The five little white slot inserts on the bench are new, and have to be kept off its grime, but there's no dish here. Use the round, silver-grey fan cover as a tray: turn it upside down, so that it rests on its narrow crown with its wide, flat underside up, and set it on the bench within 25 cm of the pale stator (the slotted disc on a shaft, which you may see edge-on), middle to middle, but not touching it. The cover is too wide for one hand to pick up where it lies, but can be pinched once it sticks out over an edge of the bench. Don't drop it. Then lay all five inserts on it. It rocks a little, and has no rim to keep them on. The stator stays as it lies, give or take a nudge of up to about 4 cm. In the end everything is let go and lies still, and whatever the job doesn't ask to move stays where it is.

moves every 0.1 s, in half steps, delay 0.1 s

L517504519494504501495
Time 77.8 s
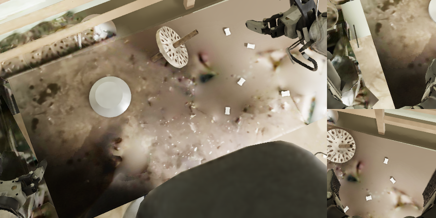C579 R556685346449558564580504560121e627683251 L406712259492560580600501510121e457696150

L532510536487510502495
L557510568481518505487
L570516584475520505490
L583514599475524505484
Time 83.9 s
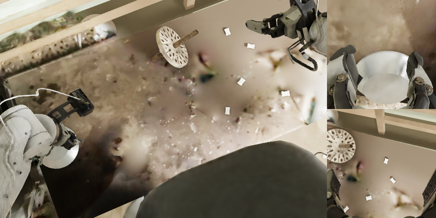C579 R556685346449558564580504560121e627683251 L429746280514598513562502422069e399667198

L491500496
L491500494e492486499
L491500494500502500500e492486500
L489502494
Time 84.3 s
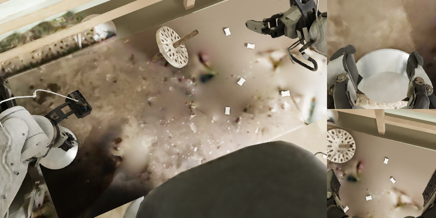C579 R556685346449558564580504560121e627683251 L427746279514598513562501421069e399666197

L491502494
L489502494
L487502492
L489502492
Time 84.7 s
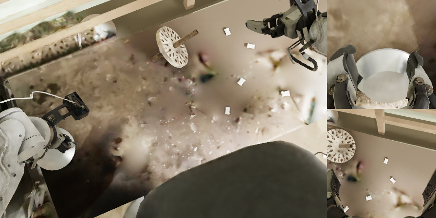C579 R556685346449558564580504560121e627683251 L425746279514598513561502421069e398664197

L489502492
L489502492
L489502492
L489502492
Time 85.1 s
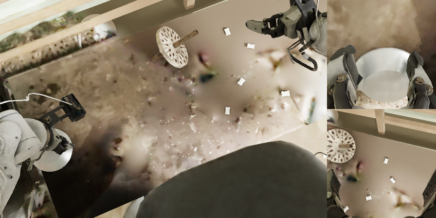C579 R556685346449558564580504560121e627683251 L423745278514598513561502421069e397664195

L490502490
L490504490
L491504492
L489504492
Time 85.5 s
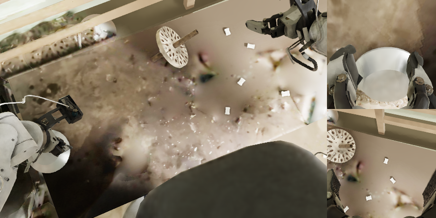C579 R556685346449558564580504560121e627683251 L422745276514598513561502421069e397663194

L488504490
L488504490
L488504490
L490504490
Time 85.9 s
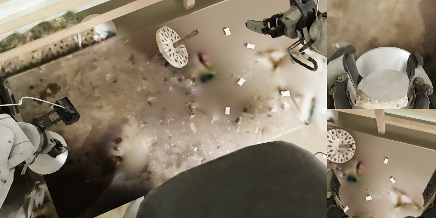C579 R556685346449558564580504560121e627683251 L420745275514598513561502421069e396662193

L488504490
L488504490
L492504490
L495504493
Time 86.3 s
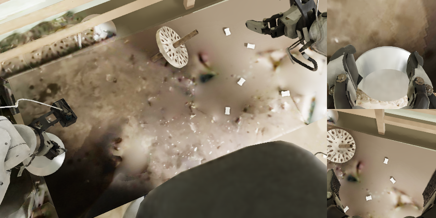C579 R556685346449558564580504560121e627683251 L418745274514598513561502421069e396661191

L497504495
L499504496
L499504496
L499504496
L499504496
L499504496
L499504496
L495504495
L489504492
L495480495498496498500
L500458502499492494500
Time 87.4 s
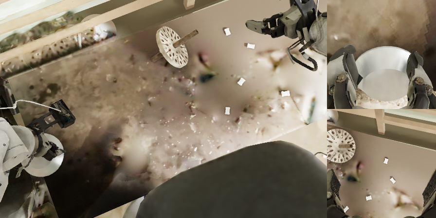C579 R556685346449558564580504560121e627683251 L417745273514598512561501421069e395660190

L497442504504480476500
L485440491505468462500
L466458475504464458500
L463476469504462456500
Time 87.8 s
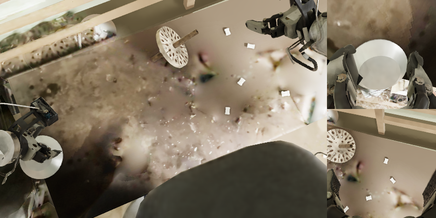C579 R556685346449558564580504560121e627683251 L416735271532593517572487432069e393655184

L458488462502460456495
L459492460502460456495
L459496460502460456500
L459498460500460455500
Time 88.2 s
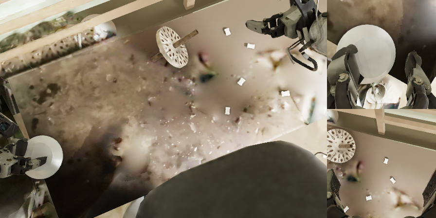C579 R556685346449558564580504560121e627683251 L409731264555577532580462453065e392650174

L459502458500460455500
L461504458500462455500
L463508458500462455500
L464512463500462455500
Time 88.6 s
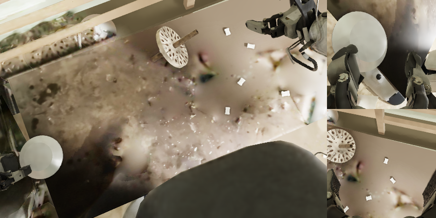C579 R556685346449558564580504560121e627683251 L402730256567555550572436474065e394651169

L468512465503458450500e554606453
L462514462506452446500e552590461
L466526463503454452500
L476524477503458454500
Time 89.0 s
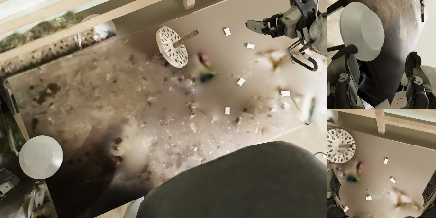C579 R556685346449558564580504560121e627683251 L396732249564530570551414491065e402667162

L485538483503460454500
L492548486503462454500e554574506
L504554503503462454500e561576513
L503548519505458454500
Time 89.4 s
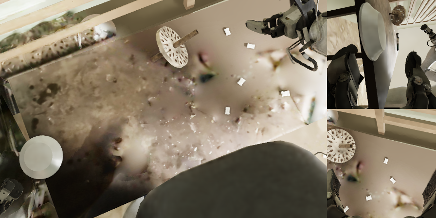C579 R556685346449558564580504560121e627683251 L394740246549510587520402499065e410678163

L513532537504474470500
L519514550503488486500
L516498548503496494500
L516496535
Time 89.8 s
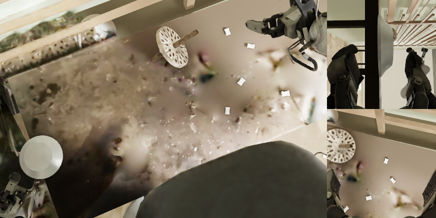C579 R556685346449558564580504560121e627683251 L396747252535501594502400500065e417686165

L507496520
L502496509
L501496506
L501496506
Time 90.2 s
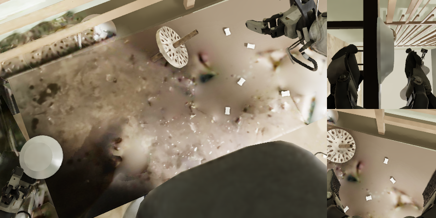C579 R556685346449558564580504560121e627683251 L398746255535500594501400500065e417687166

L501498504
L499498504
L499498504
hold
hold
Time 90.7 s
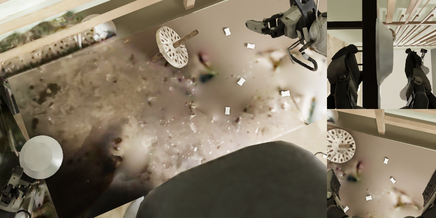C579 R556685346449558564580504560121e627683251 L398746256535500594501400499065e417687166

hold
L506498513
L510496524
L515494527
L514496525
L510498514500502500460
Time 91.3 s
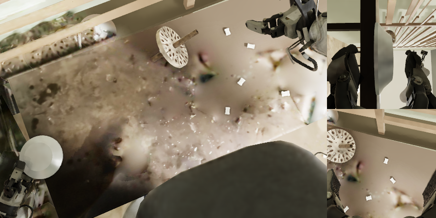C579 R556685346449558564580504560121e627683251 L399746260534500594501400499065e417687167

L503498505500500500460e509506498
L500498500500500502460e507504495
L498498500500500500468
L501504496498500500473
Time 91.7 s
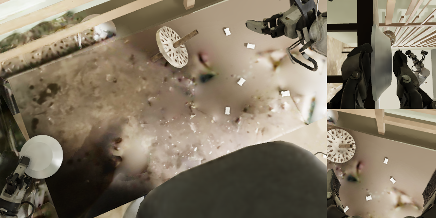C579 R556685346449558564580504560121e627683251 L400745262535500594501400499028e418688167

L501502496500500500473
L500502498500500500473
hold
hold
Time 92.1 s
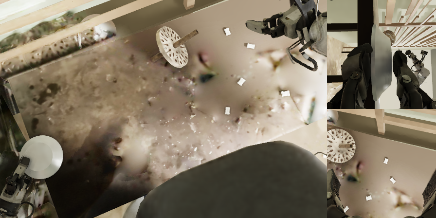C579 R556685346449558564580504560121e627683251 L400745262535500594501400499028e418687166

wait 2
L498476498
L498450498
L518420503505504517490
L541406510512508533490
L566418514518514546490e511474443
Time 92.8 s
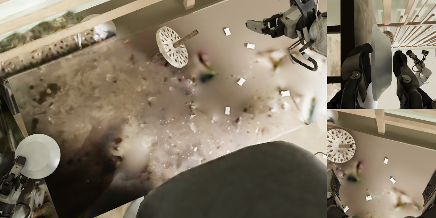C579 R556685346449558564580504560121e627683251 L401734262535502594510401498028e416681157

L578442517520516557490e533502455
L573448522526510558490
L575452522525512560490
L579458523523512559490
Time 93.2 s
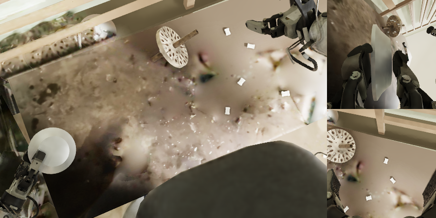C579 R556685346449558564580504560121e627683251 L417724266544506590550415482028e420680149

L577460525525512560490
L579462525526514558490
L579466525526514558490
L581470525528514558490
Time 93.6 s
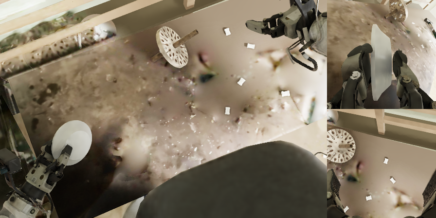C579 R556685346449558564580504560121e627683251 L434720270549514586579450463028e431685146

L583472526528516556490
L585476526528516556490e517512505
L586480528530518557490e491500504
L595490524528522556490
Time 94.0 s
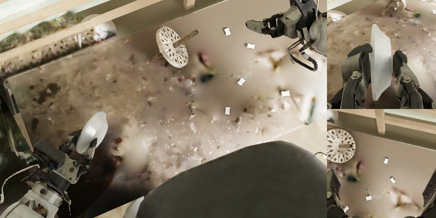C579 R556685346449558564580504560121e627683251 L451717275551521584586497449028e439690147

L595494526528522556490
L597498526529524554490e477506526
L597502526529526552490e471508535
L599508525529528554490
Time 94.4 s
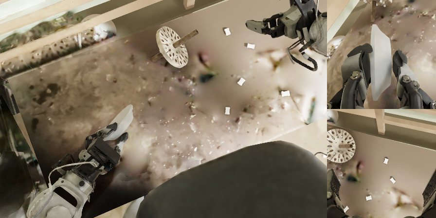C579 R556685346449558564580504560121e627683251 L470718280554528580568542439028e436691151

L601508527529528554490
L601512527529528552490
L598516529529526552490
L595524526526526548490
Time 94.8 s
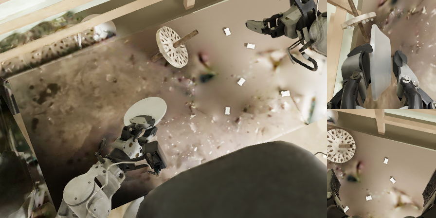C579 R556685346449558564580504560121e627683251 L490723285556536575530576442028e433695161

L591526525524526543490
L571530521520520534490
L556530517516514523490
L536526513509508516490
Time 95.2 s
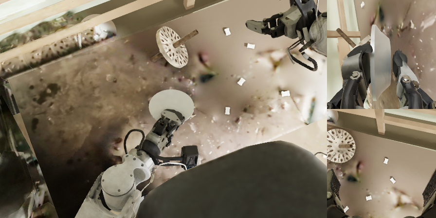C579 R556685346449558564580504560121e627683251 L506730289556541572497588452028e433699173

L524520511504506509490
L511506508504504503490
L501498504
L499494504
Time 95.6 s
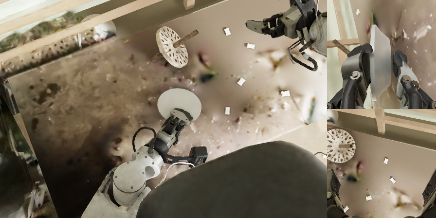C579 R556685346449558564580504560121e627683251 L511734290556542571490589455028e435700177

L497496504
L499496506
L499494504
L499494504
L500496502
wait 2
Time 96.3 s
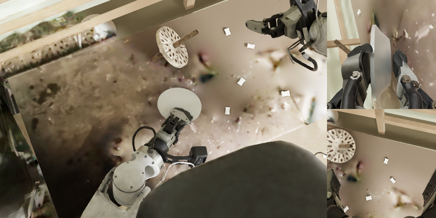C579 R556685346449558564580504560121e627683251 L511734290557542571490589456028e435700177

L500508502
L500516502
L500524500
L500524498
L500514498500500502540
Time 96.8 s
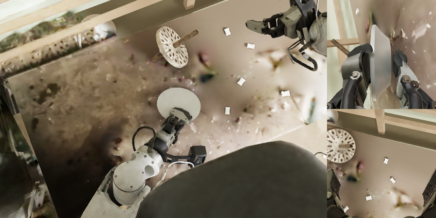C579 R556685346449558564580504560121e627683251 L510737291556541572490589456028e435700177

L502506498500500502540e493498507
L502504498500500500540e493498507
L500504498500500500522
L498506498498500502507
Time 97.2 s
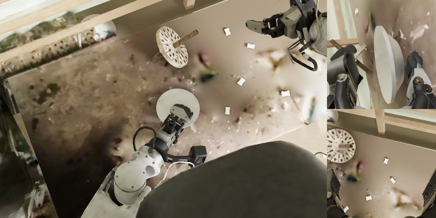C579 R556685346449558564580504560121e627683251 L510737291556541572490590457070e434700178

L500504498
hold
hold
hold
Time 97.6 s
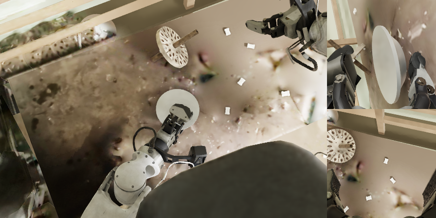C579 R556685346449558564580504560121e627683251 L510738291556542572490589456074e434699178

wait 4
R504524501492488486487 L483500481
R508548500483476470487 L468498464
R515560505479470461476 L449500446
R515564505477468459483e524406568 L440496438
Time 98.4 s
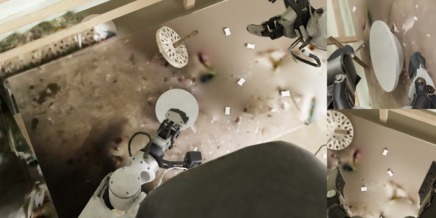C579 R557692346451570552572499569106e629677256 L506737286556542572489589456074e430697173

R519566508476468457475e503422572 L425486443
R523564508478466455482 L416474450
R515562509477466457474 L406464460
R506564509477466459482 L401462461
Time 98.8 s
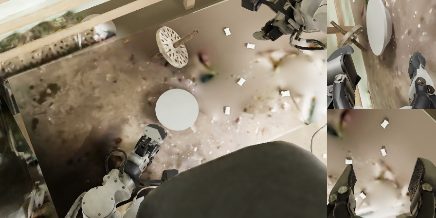C579 R561707346468591526550493586075e627666270 L491733275556542571490589456074e418686162

R504580509478468463476e461450568 L397458464
R521594510479468459484 L397456464
R517594507484478468485 L406460468
R507588505488484477492 L416466472
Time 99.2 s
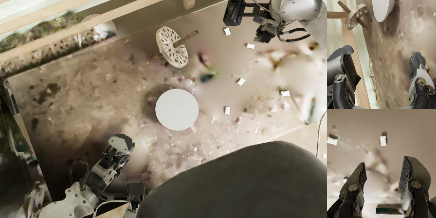C579 R563724348490599506527497596046e617662282 L470723268556541572491589456074e406667156

R506576501492490488494e474500520 L431474477
R502564498495496493500e485492514 L443480479
R510544502 L459486482
R504536501 L470490486
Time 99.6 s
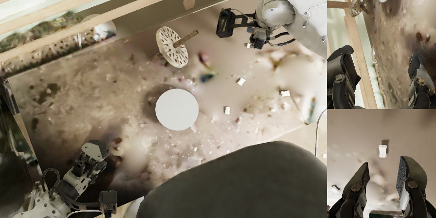C579 R564739348498600501521499598039e612663286 L457717264556541572490589456074e398649155

R500520500 L485496493
R501510496 L494502497
Re502492502
Re502492502
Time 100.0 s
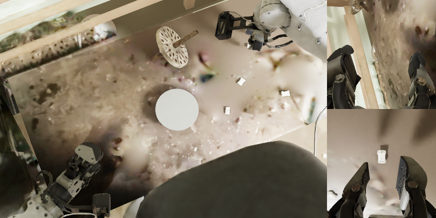C579 R565742348499600501521500598039e611664287 L454716263556542571490589456074e396644157

R502498502
hold
hold
hold
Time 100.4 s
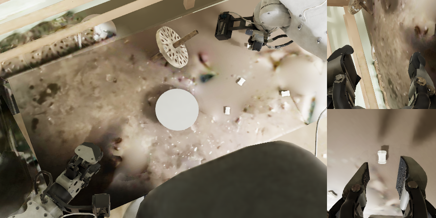C579 R565742348499600501521500598039e611663287 L454716263556542571490589456074e396644157

hold
hold
hold
R502504498
R502510498
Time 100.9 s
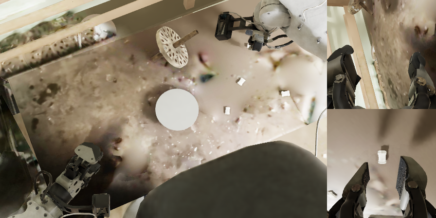C579 R565743348499600501521500598039e611663287 L454717263556542571490589456074e396644157

R505512497500502500500
R505516493
R507516493500502500500e504486503
R505514493e503484505
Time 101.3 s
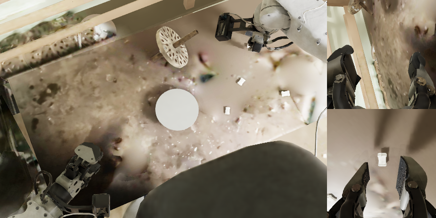C579 R565745348498600501522500598039e611663287 L454717263556542571489589456074e396644157

R506504499
R500504500
R500506500
R502508500
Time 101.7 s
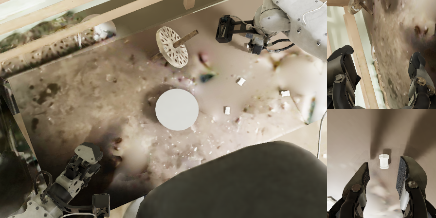C579 R566746347498600501523499597039e612661287 L454717263556542571489589456074e396644157

R500510498
R501510496e495490507
R501510496e495488507
R500500500
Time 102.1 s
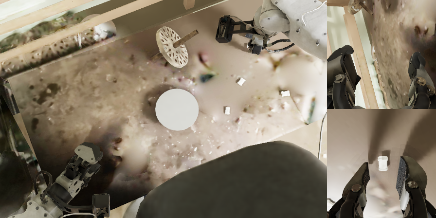C579 R566747348498600501522499597039e611661287 L454717263556542571489589456074e396644157

hold
hold
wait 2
R500498500
R500498500500500500461
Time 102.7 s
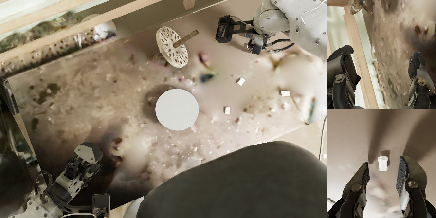C579 R566747348498600501522499597039e611660288 L454717263556542571489589456074e396644157

R500498500502500500461
R500500500502500500475
R500500500500500500489
R500500500500500500489
